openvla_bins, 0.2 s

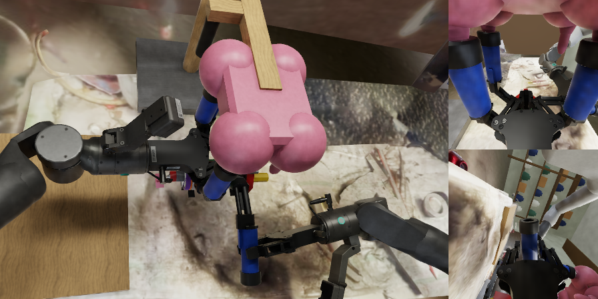R 42 173 619, -94 17 -29, 27 -12 -95, 40. L 8 10 614, 93 0 37, 16 90 -41, 8. Camera 707, 28 -44 -85

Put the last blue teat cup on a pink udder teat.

128 128 128 128 128 128 0 128 128 128 128 128 128 0
